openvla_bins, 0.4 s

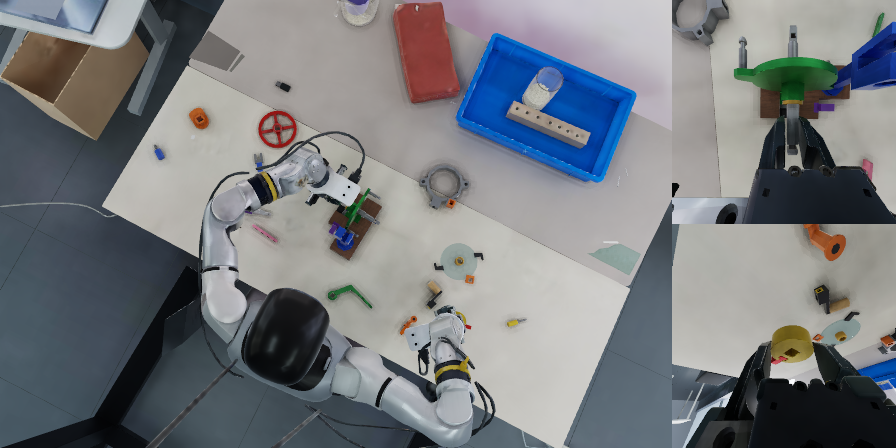R 254 212 1366, 29 1 96, -31 -95 10, 46. L 11 -52 1418, 42 38 82, -52 85 -13, 12. Camera 1468, 0 -17 -98

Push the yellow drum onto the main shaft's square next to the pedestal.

118 104 115 138 111 106 0 128 128 128 128 128 128 0
